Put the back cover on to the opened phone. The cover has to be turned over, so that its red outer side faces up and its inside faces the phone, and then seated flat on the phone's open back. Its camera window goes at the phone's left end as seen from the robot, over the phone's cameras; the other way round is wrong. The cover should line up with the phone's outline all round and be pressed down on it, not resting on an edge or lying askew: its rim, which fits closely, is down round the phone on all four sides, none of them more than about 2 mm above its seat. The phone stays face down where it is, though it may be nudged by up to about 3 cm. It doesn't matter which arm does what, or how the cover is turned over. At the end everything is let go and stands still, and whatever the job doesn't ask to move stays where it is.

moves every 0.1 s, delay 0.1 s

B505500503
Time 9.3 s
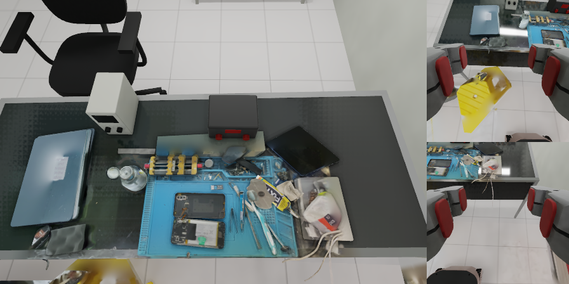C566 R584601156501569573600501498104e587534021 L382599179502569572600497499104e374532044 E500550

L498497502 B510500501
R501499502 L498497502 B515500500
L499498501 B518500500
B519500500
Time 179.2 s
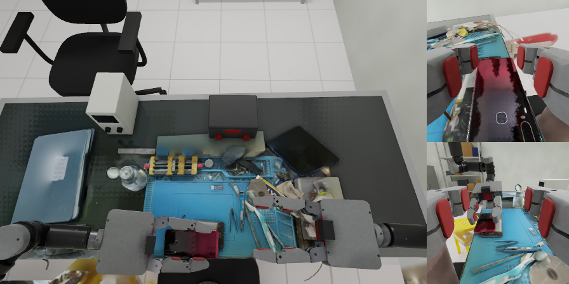C566 R518642260400501507507503600095e625604207 L487669249594532493488513402075e363620206 E500550

hold
hold
hold
L500499500500500500507
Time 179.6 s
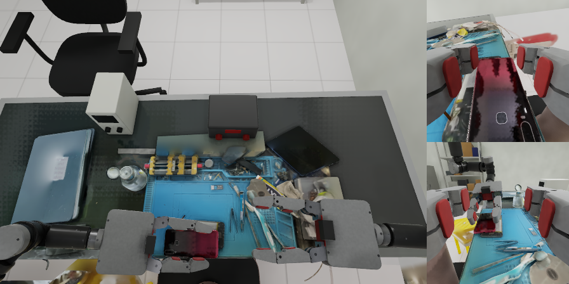C566 R518642260400501507507503600095e625604207 L487669249594532493488513402077e363620206 E500550

hold
hold
hold
hold
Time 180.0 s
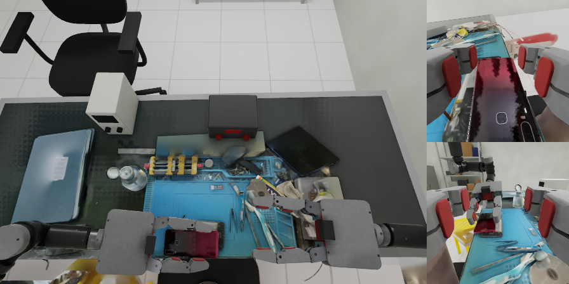C566 R518642260400501507507503600095e625604207 L487669249594532493488513402076e363620206 E500550

hold
hold
L500500500500500500506
hold
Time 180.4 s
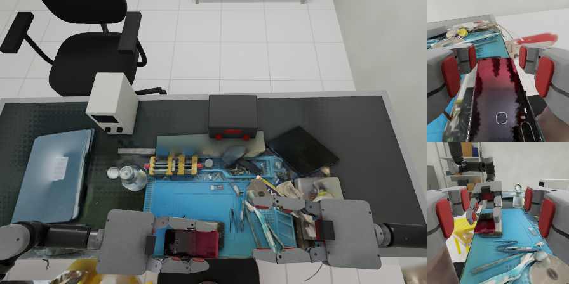C566 R518642260400501507507503600095e625604207 L487669249594532493488513402076e363620206 E500550

hold
hold
L500500500500500500505
hold
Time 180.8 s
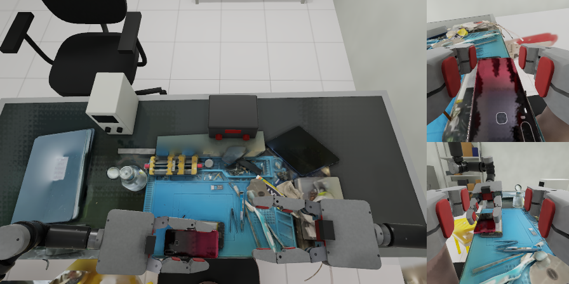C566 R518642260400501507507503600095e625604207 L487669249594532493488513402073e363620206 E500550

hold
L500499500500500500506
hold
hold
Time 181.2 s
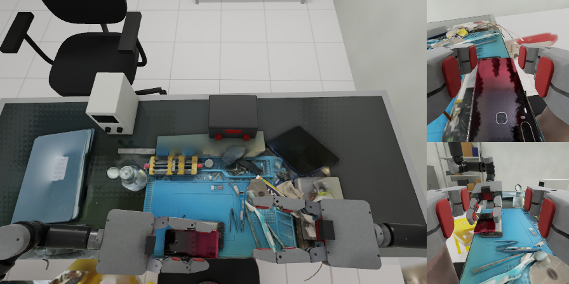C566 R518642260400501507507503600095e625604207 L487669249594532493488513402070e363620206 E500550

hold
L500500500500500500505
hold
hold
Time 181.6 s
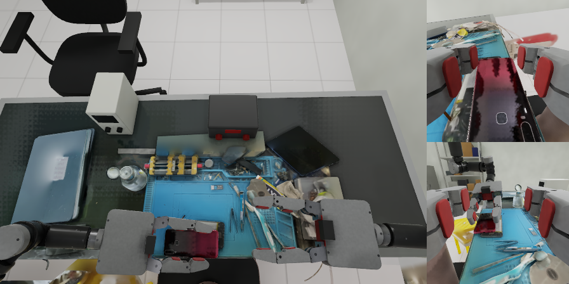C566 R518642260400501507507503600095e625604207 L487669249594532493488513402070e363620206 E500550

L500499500500500500507
hold
hold
hold
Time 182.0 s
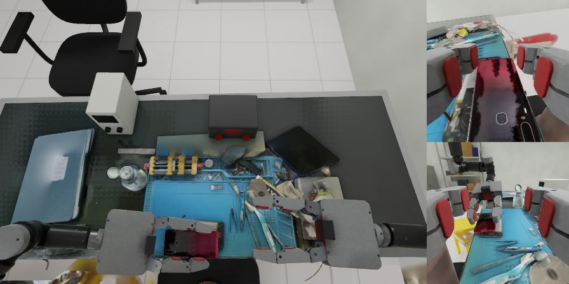C566 R518642260400501507507503600095e625604207 L487669249594532493488513402073e363620206 E500550

L500500500500500500505
hold
hold
L500500500500500500505
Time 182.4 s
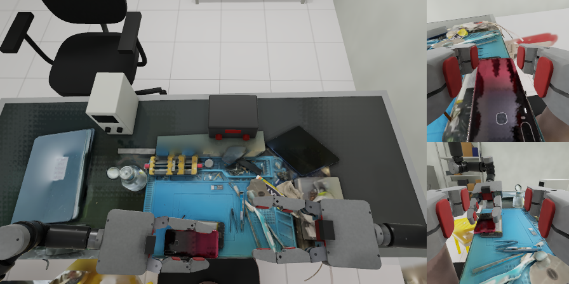C566 R518642260400501507507503600095e625604207 L487669249594532493488513402076e363620206 E500550

hold
hold
hold
L500499500500500500506
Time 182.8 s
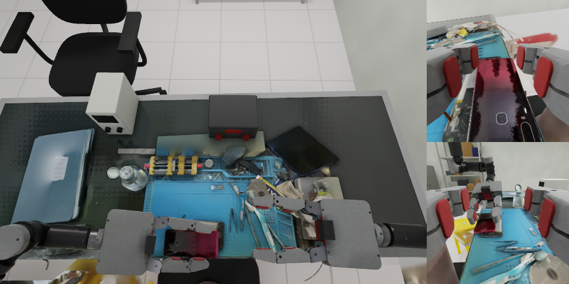C566 R518642260400501507507503600095e625604207 L487669249594532493488513402077e363620206 E500550

hold
hold
hold
hold
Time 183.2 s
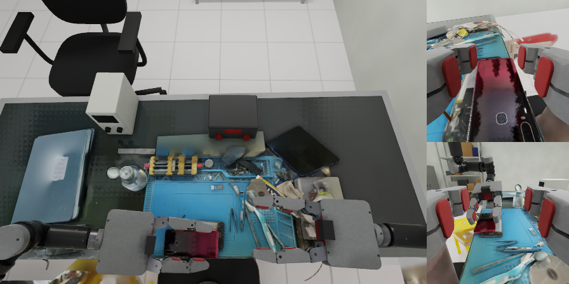C566 R518642260400501507507503600095e625604207 L487669249594532493488513402077e363620206 E500550

hold
hold
L500500500500500500508
hold
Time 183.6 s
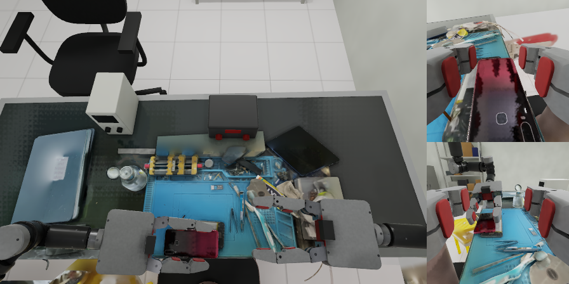C566 R518642260400501507507503600095e625604207 L487669249594532493488513402075e363620206 E500550

hold
hold
hold
hold
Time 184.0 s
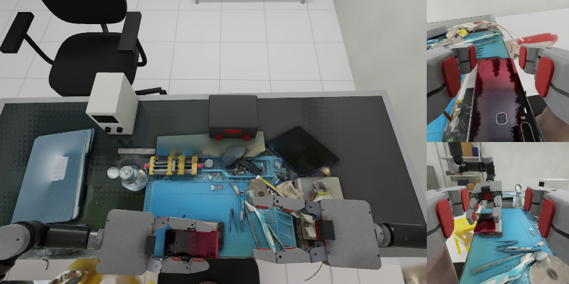C566 R518642260400501507507503600095e625604207 L487669249594532493488513402072e363620206 E500550

hold
L500500500500500500505
hold
hold
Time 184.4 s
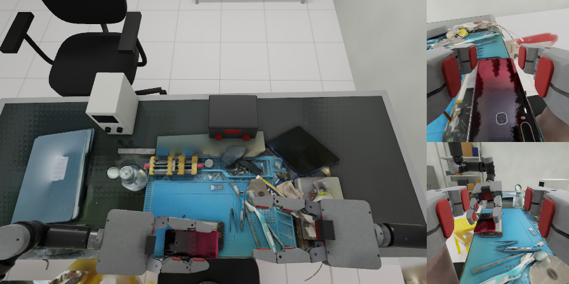C566 R518642260400501507507503600095e625604207 L487669249594532493488513402072e363620206 E500550

L500499500500500500505
L500499500500500500505
hold
hold
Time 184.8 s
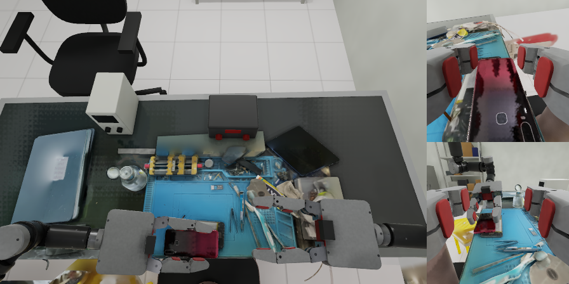C566 R518642260400501507507503600095e625604207 L487669249594532493488513402070e363620206 E500550

L500500500500500500507
hold
hold
L500499500500500500505
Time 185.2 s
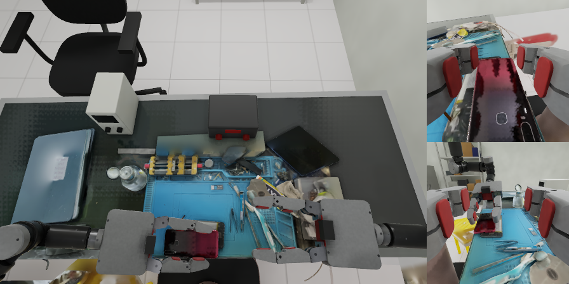C566 R518642260400501507507503600095e625604207 L487669249594532493488513402075e363620206 E500550

hold
hold
hold
L500500500500500500505
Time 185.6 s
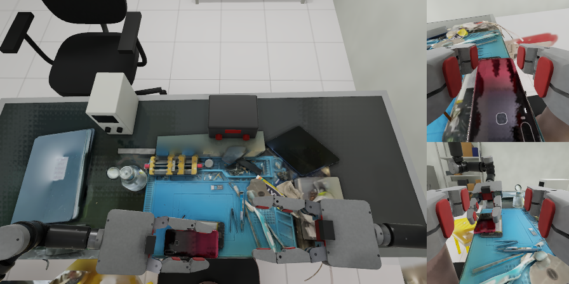C566 R518642260400501507507503600095e625604207 L487669249594532493488513402077e363620206 E500550

hold
hold
L500500500500500500506
hold
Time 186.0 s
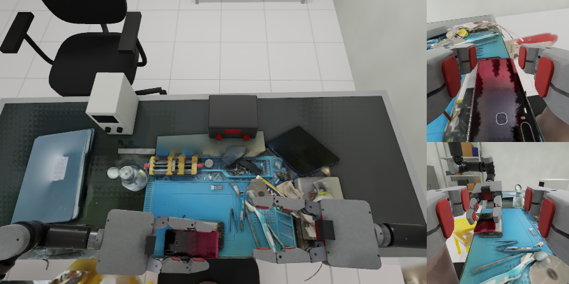C566 R518642260400501507507503600095e625604207 L487669249594532493488513402076e363620206 E500550

hold
hold
hold
hold
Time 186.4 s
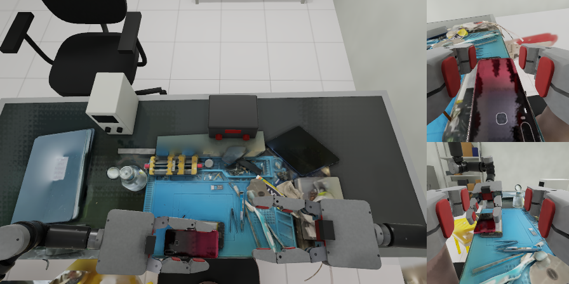C566 R518642260400501507507503600095e625604207 L487669249594532493488513402072e363620206 E500550

hold
L500499500500500500507
hold
hold
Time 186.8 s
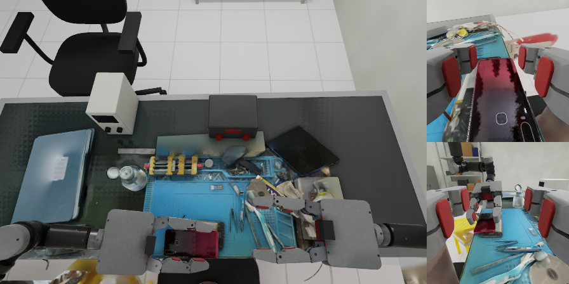C566 R518642260400501507507503600095e625604207 L487669249594532493488513402071e363620206 E500550

hold
hold
hold
hold
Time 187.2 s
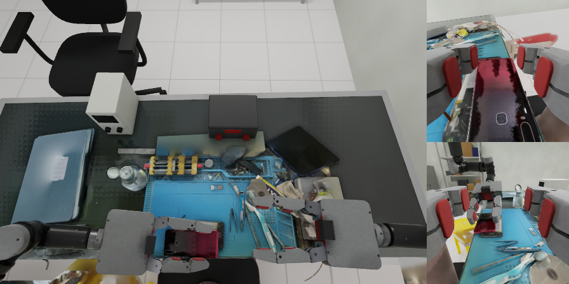C566 R518642260400501507507503600095e625604207 L487669249594532493488513402072e363620206 E500550

L500500500500500500505
hold
hold
L500499500500500500508
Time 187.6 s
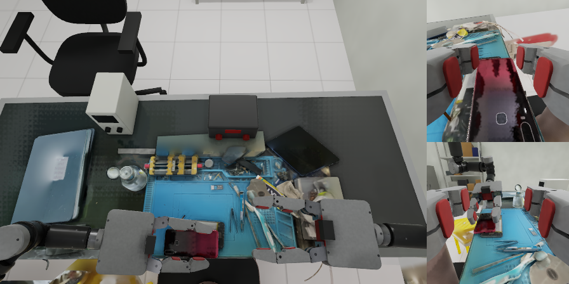C566 R518642260400501507507503600095e625604207 L487669249594532493488513402073e363620206 E500550

hold
hold
L500500500500500500505
hold
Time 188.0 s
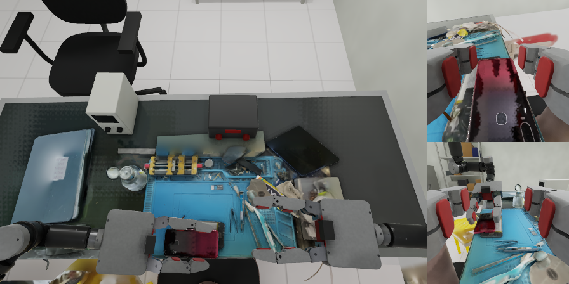C566 R518642260400501507507503600095e625604207 L487669249594532493488513402077e363620206 E500550

hold
hold
L500500500500500500538
L500500500500500500534
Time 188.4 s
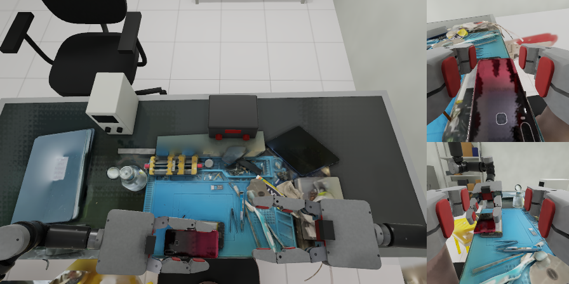C566 R518642260400501507507503600095e625604207 L487669249594532493488513402095e363620206 E500550

L500499501500500500511
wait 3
L499500500
L497501500
L494503502
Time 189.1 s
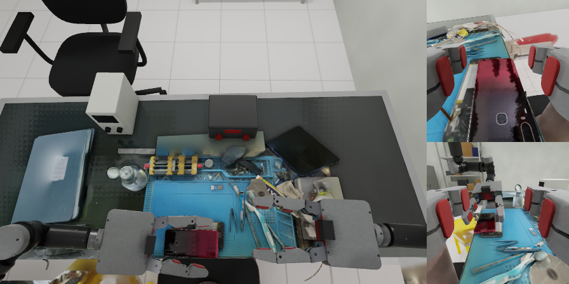C566 R518642260400501507507503600095e625604207 L487668249595532493488513401106e363620206 E500550

L492505503
L492506504
L493506505
L495505507
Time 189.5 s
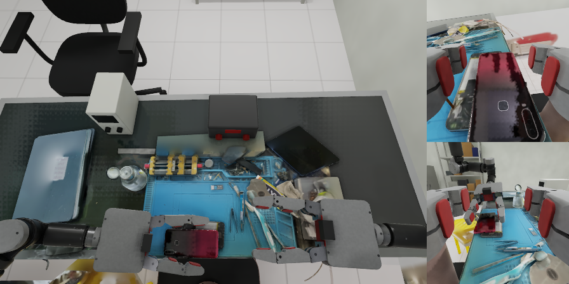C566 R518642260400501507507503600095e625604207 L483671250594532493488513402106e363619207 E500550

L497504508
L499501510
L500500512
L501499513
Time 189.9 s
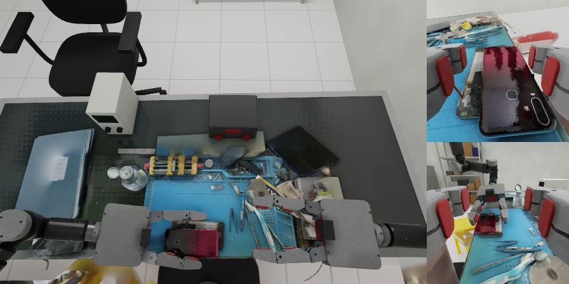C566 R518642260400501507507503600095e625604207 L483673254594532493488513401106e364618211 E500550

L501499513
L501499511
L501499510
L501499508
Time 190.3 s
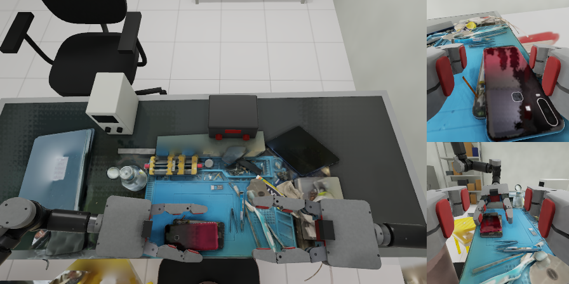C566 R518642260400501507507503600095e625604207 L483672259594532493488512401106e366617215 E500550

L500499507
L500500504
L500500503
hold
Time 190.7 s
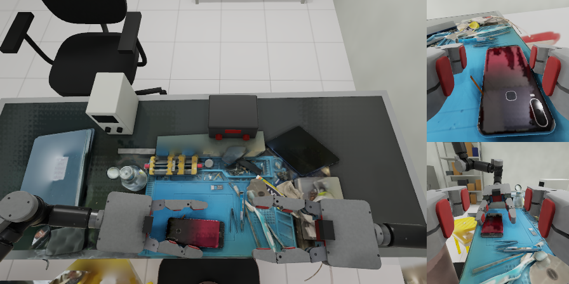C566 R518642260400501507507503600095e625604207 L483673261594532493488512401106e367616217 E500550

hold
hold
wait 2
L497494498
L494489496
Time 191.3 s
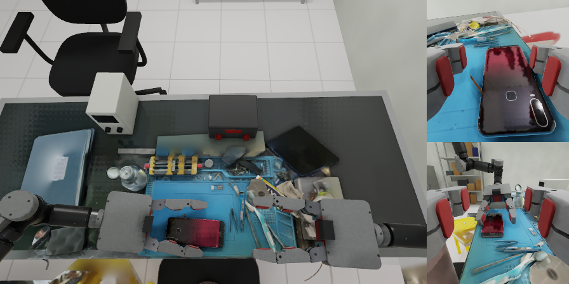C566 R518642260400501507507503600095e625604207 L483672261594532493488513402106e366616217 E500550

L493491496
L492493497
L495496498
hold
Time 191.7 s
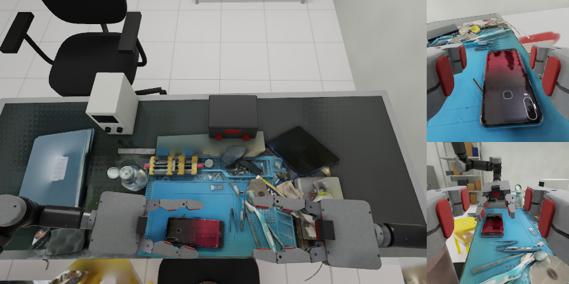C566 R518642260400501507507503600095e625604207 L480669260594532493488513402106e363616215 E500550

hold
hold
L489500500498500500460
L478500500496499499460
L470500502494498499467
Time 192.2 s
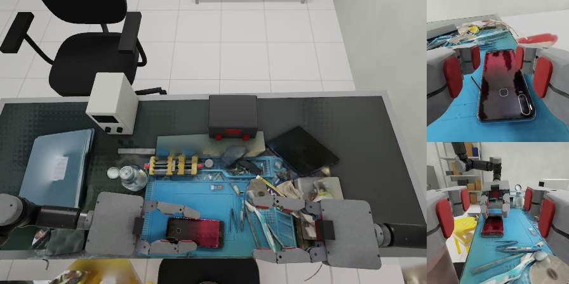C566 R518642260400501507507503600095e625604207 L476668260595531492489510401065e361615215 E500550

L467501501494498500469
L466501502496498500495
L468502502
L471503502499499500508
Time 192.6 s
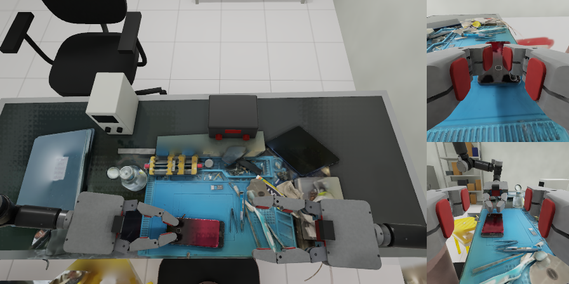C566 R518642260400501507507503600095e625604207 L464669260595530492490504401028e357613215 E500550

L474504501
L482506501
L490507502
L499506501500500500509
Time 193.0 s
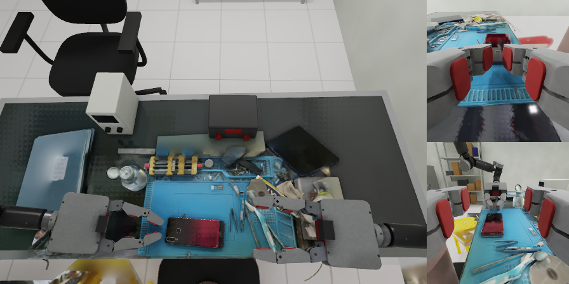C566 R518642260400501507507503600095e625604207 L454672260595530493491503400028e354611217 E500550

L505505500
L505503499
L503501500500500500506
L502500500500500500506
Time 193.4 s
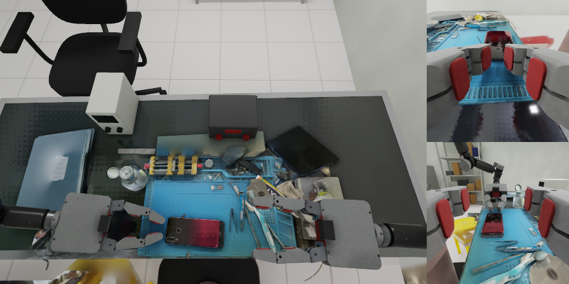C566 R518642260400501507507503600095e625604207 L455673261595530493492503400034e356611218 E500550

hold
hold
L500500500500500500506
hold
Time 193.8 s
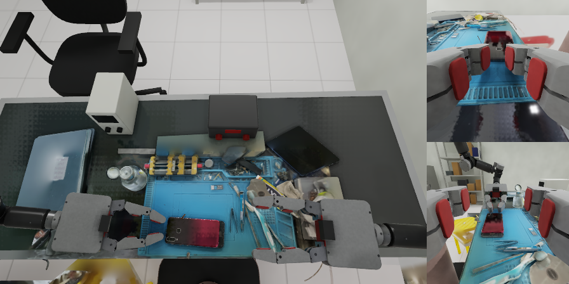C566 R518642260400501507507503600095e625604207 L455673261595530493492503400033e356611218 E500550

hold
hold
L500500500500500500505
L500500500500500500506
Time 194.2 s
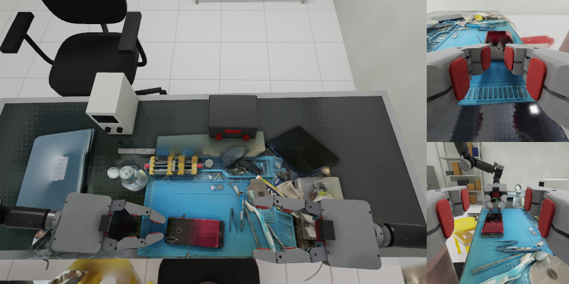C566 R518642260400501507507503600095e625604207 L455673261595530493492503400033e356611218 E500550

hold
hold
L500499500500500500505
L500499500500500500506
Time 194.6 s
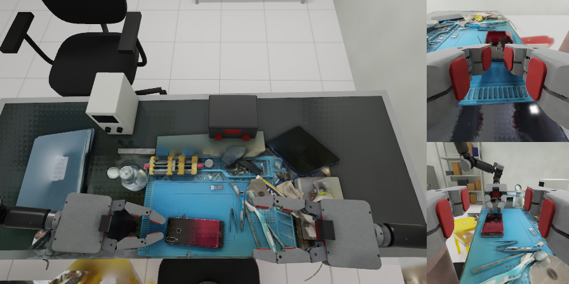C566 R518642260400501507507503600095e625604207 L455673261595530493492503400030e356611218 E500550

hold
hold
L500500500500500500506
L500500500500500500507
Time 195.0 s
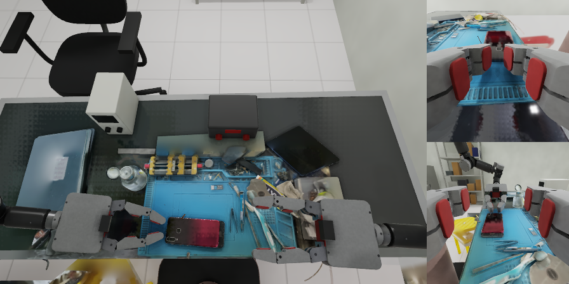C566 R518642260400501507507503600095e625604207 L455673261595530493492503400034e356611218 E500550

hold
hold
L500500500500500500507
hold
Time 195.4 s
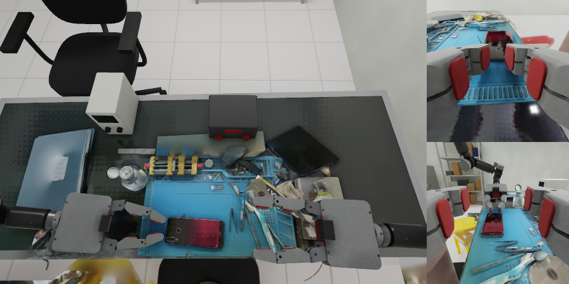C566 R518642260400501507507503600095e625604207 L455673261595530493492503400034e356611218 E500550

hold
hold
L500499500500500500507
L500499500500500500505
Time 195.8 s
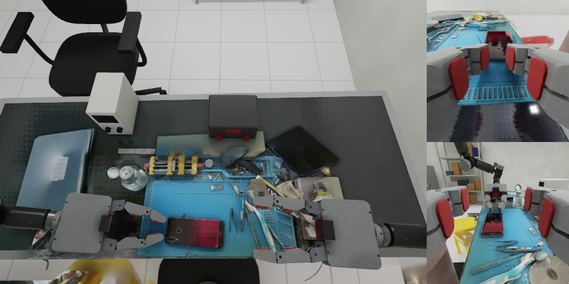C566 R518642260400501507507503600095e625604207 L455673261595530493492503400033e356611218 E500550

hold
hold
L500500500500500500506
L500500500500500500506
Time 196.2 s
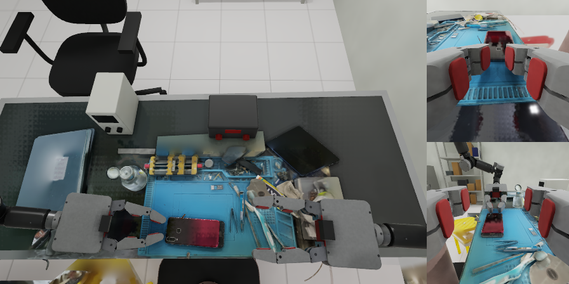C566 R518642260400501507507503600095e625604207 L455673261595530493492503400034e356611218 E500550

hold
hold
L500500500500500500506
hold
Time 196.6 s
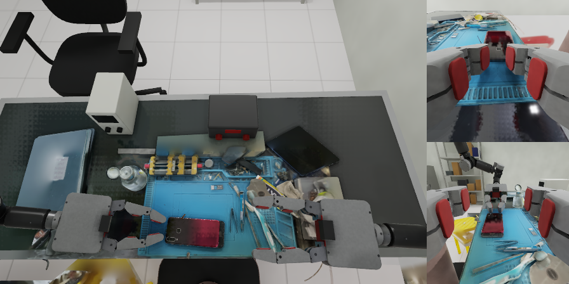C566 R518642260400501507507503600095e625604207 L455673261595530493492503400033e356611218 E500550

hold
hold
L500499500500500500506
L500499500500500500506
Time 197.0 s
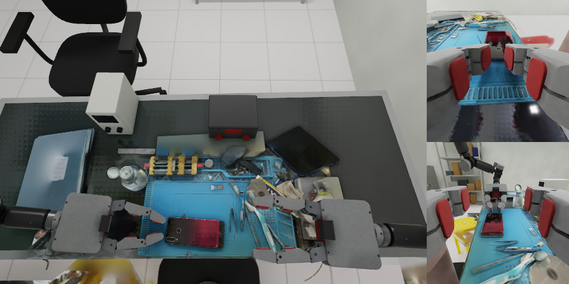C566 R518642260400501507507503600095e625604207 L455673261595530493492503400033e356611218 E500550

hold
hold
L500500500500500500505
L500500500500500500505
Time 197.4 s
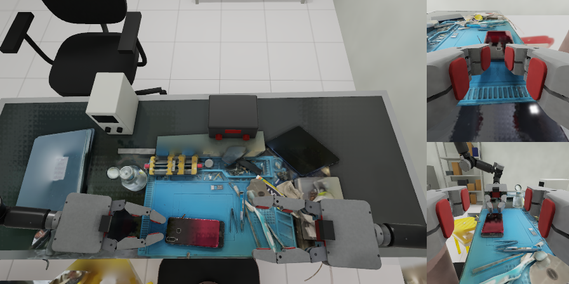C566 R518642260400501507507503600095e625604207 L455673261595530493492503400034e356611218 E500550

hold
hold
L500499500500500500506
hold
